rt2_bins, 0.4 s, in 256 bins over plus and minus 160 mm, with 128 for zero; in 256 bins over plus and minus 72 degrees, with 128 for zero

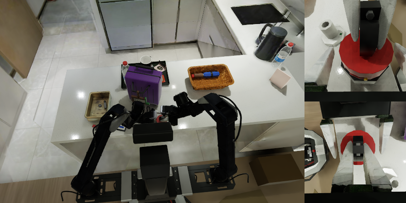R 327 -76 94, 21 66 -73, 98 -14 16, 14. L 334 -70 52, -3 -93 -37, -98 9 -15, 95. Camera -155 9 1018, 55 -3 -83, -9 -100 -2

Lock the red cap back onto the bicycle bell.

0 130 124 149 128 129 126 255 128 140 132 128 128 128 10
